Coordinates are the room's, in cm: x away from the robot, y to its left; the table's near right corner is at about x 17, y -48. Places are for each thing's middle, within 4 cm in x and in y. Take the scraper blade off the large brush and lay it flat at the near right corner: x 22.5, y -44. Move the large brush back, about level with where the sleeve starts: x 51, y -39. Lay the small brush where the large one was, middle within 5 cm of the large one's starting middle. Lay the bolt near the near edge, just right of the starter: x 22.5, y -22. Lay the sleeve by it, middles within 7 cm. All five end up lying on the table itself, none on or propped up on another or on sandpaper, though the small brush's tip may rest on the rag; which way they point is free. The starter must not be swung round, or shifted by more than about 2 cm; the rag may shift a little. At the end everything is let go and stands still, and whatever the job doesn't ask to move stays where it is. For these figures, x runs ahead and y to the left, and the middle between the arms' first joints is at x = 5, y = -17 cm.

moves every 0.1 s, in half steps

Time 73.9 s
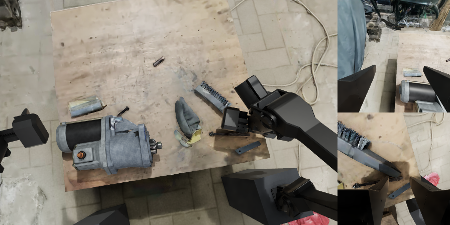C576 R564682280507600506599494486039 L412628278478565573597503526086

R474500522500436490500
R472502522499438489500
R470500521499440489500
R473500518499442489500
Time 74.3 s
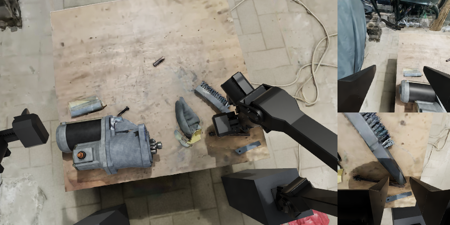C576 R559682286511599509595487527039 L412628278478565573597503526086

R475502517500444492500
R473502516500448492500
R476502515500454492500
R478502513500460492500
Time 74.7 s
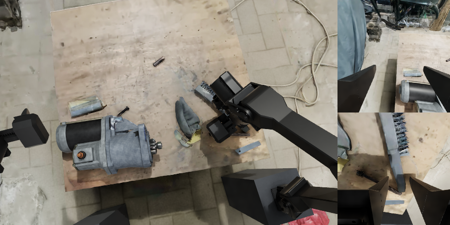C576 R554682289512598512580483558039 L412628278478565573597503526086

R483502510498466491500
R485502509500472494500
R488502505499480496500
R493502502499488498500
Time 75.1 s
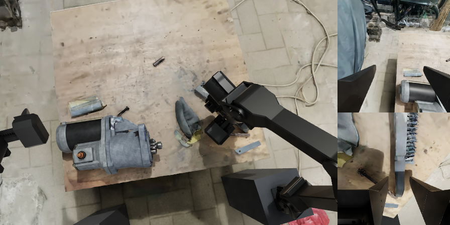C576 R551683291513598514568481571039 L412628278478565573597503526086

hold
hold
hold
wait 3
R501510502
